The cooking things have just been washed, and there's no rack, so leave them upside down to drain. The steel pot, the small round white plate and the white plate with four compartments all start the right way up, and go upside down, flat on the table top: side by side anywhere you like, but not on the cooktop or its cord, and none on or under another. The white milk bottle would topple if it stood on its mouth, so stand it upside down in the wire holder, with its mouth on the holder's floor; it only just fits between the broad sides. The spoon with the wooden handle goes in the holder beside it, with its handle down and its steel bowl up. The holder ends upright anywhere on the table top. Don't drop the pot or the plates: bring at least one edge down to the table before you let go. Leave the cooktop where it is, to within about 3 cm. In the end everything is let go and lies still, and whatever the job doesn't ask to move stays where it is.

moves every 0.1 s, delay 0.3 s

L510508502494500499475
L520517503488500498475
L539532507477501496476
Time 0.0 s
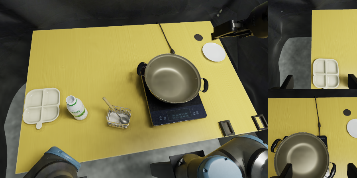C564 R582589336493588546599499516088 L400587303491588546598500519088

L549540508471501495491
L559547511465501494500
L559547510465500494500
L560548511464500494500
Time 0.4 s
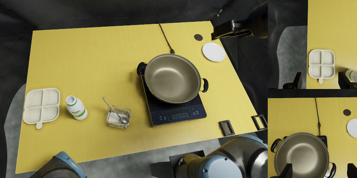C564 R582589336493588546599499516088 L409594305494596529598500519062

L559547510465501494500
L559547510464501494500
L559546510465501493500
L554546506469500494500
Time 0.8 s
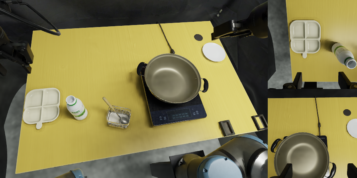C564 R582589336493588546599499516088 L430612309502599484598501518062

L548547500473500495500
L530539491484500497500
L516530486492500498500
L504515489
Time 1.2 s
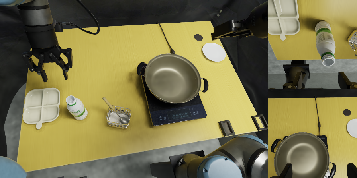C564 R582589336493588546599499516088 L451629311510583445599500517062

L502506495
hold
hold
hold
